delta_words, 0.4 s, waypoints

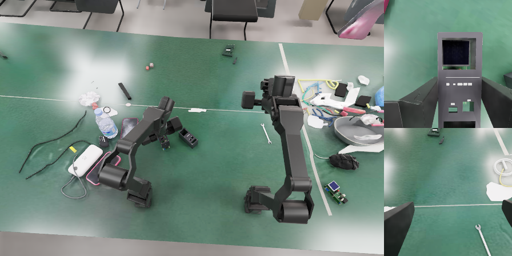R 281 635 499, 5 63 78, 100 0 -6, 86. L -134 843 440, -9 97 22, 90 -2 44, 37. Camera 921, 1 87 49, 100 -1 0

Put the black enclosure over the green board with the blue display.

R right 0 tipaway 0 L down 9 tipaway 0 close 6
